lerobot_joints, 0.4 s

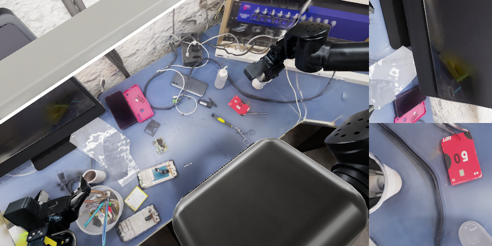R joints -15 -84 49 -107 2 24 54, 316 -472 62, 0 0 -100, 100 -7 0, 23. L joints 24 15 27 -153 6 74 -37, 360 318 222, 79 -24 -57, -28 -96 2, 107. Camera 162 33 853, 22 -15 -96, -58 -82 0
{"right_j1.pos": -14.8, "right_j2.pos": -83.8, "right_j3.pos": 49.4, "right_j4.pos": -107.4, "right_j5.pos": 1.8, "right_j6.pos": 24.5, "right_j7.pos": 53.9, "right_grip.pos": 21, "left_j1.pos": 23.9, "left_j2.pos": 15.4, "left_j3.pos": 27.1, "left_j4.pos": -152.9, "left_j5.pos": 6.5, "left_j6.pos": 73.9, "left_j7.pos": -37.4, "left_grip.pos": 100}

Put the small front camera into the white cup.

{"right_j1.pos": -15.9, "right_j2.pos": -89.3, "right_j3.pos": 47.8, "right_j4.pos": -112.7, "right_j5.pos": -2.0, "right_j6.pos": 25.7, "right_j7.pos": 55.3, "right_grip.pos": 20, "left_j1.pos": 23.9, "left_j2.pos": 15.4, "left_j3.pos": 27.1, "left_j4.pos": -152.9, "left_j5.pos": 6.5, "left_j6.pos": 73.9, "left_j7.pos": -37.4, "left_grip.pos": 100}
